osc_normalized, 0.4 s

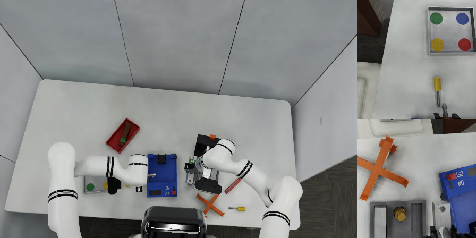R 320 -62 104, 2 25 -97, 11 96 25, 24. L 267 141 98, 5 11 -99, 99 11 6, 23. Camera 53 -22 1323, 37 2 -93, 6 -100 0

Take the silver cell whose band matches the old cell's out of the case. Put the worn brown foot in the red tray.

[-0.028, 0.042, 0.044, 0.138, -0.004, 0.032, 0.61, 0.230, 0.162, 0.003, -0.002, -0.026, -0.027, 0.66]
